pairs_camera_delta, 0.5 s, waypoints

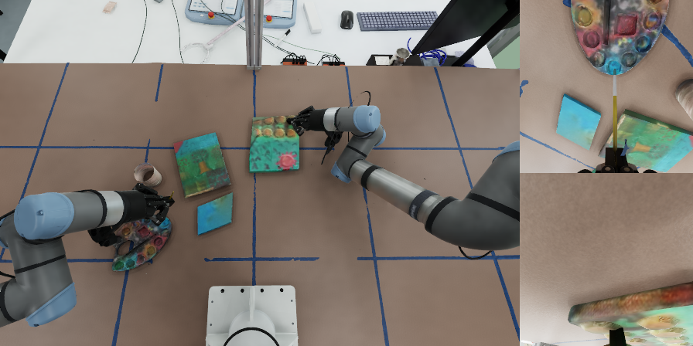R 117 -198 922, -66 -14 74, -50 81 -30, 0. L -264 83 692, 34 3 94, -64 -73 25, 4. Camera 829, 2 -34 -94

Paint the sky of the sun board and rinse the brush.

R: position x=-1 y=+4 z=+2 rotation rx=-0.5 ry=+0.3 rz=-0.4 grip=+1 | L: position x=+1 y=+8 z=+30 rotation rx=+0.1 ry=-0.1 rz=+0.0 grip=-4
